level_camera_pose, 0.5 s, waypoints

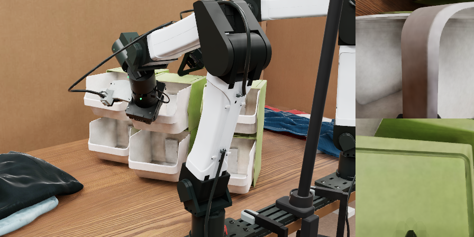R 14 222 1253, -69 68 24, 33 0 94, 0. L -68 307 1085, 5 73 68, 29 -66 69, 16. Camera 489, 0 27 96, 100 0 0
R503555563431568524533500594000 L483577521505573568529434569016

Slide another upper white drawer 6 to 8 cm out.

R503560562435573523533500594000 L483577520505573568529434569052
